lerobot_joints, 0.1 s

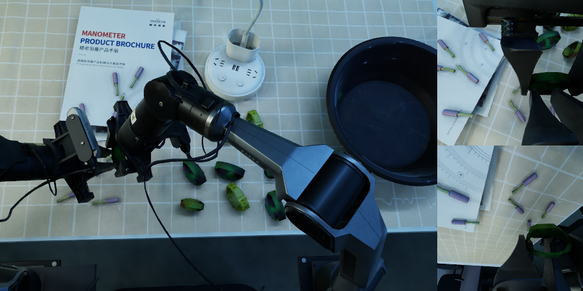R joints 51 115 -92 30 58 107, 219 117 114, -18 46 -87, -94 -34 1, 51. L joints -13 70 -30 -53 43 96, 215 139 111, 24 -61 -76, -93 -38 1, 20. Camera 5 -1 851, 31 -8 -95, -1 -100 9
{"right_j1.pos": 51.0, "right_j2.pos": 115.4, "right_j3.pos": -91.7, "right_j4.pos": 29.9, "right_j5.pos": 58.2, "right_j6.pos": 106.5, "right_grip.pos": 52, "left_j1.pos": -13.2, "left_j2.pos": 70.4, "left_j3.pos": -29.9, "left_j4.pos": -52.7, "left_j5.pos": 42.5, "left_j6.pos": 96.0, "left_grip.pos": 20}

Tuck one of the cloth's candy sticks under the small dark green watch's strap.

{"right_j1.pos": 50.6, "right_j2.pos": 115.4, "right_j3.pos": -91.3, "right_j4.pos": 29.6, "right_j5.pos": 58.6, "right_j6.pos": 106.2, "right_grip.pos": 41, "left_j1.pos": 0.1, "left_j2.pos": 65.4, "left_j3.pos": -27.3, "left_j4.pos": -47.9, "left_j5.pos": 52.8, "left_j6.pos": 103.3, "left_grip.pos": 21}
